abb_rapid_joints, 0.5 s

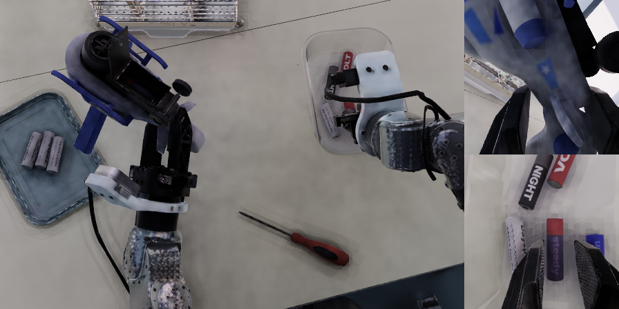R joints -31 -36 12 3 83 63 -48, 340 -180 16, 56 -3 -83, -6 -100 -1, 24. L joints -7 -5 -2 10 -42 -7 -31, 351 65 115, 89 -31 34, -46 -58 67, 40. Camera 87 50 700, 33 -7 -94, -22 -98 0
T_ROB_R: MoveAbsJ [-30.9,-36.4,12.2,3.0,83.3,62.8,-48.4], vmax, fine, tool0;
T_ROB_R: g_MoveTo 24.2;
T_ROB_L: MoveAbsJ [-6.6,-4.8,-1.5,9.5,-42.1,-6.7,-30.9], vmax, fine, tool0;
T_ROB_L: g_MoveTo 40.3;

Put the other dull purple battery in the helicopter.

T_ROB_R: MoveAbsJ [-31.0,-36.3,12.6,3.4,83.0,62.5,-48.1], vmax, fine, tool0;
T_ROB_R: g_MoveTo 21.5;
T_ROB_L: g_MoveTo 0.0;
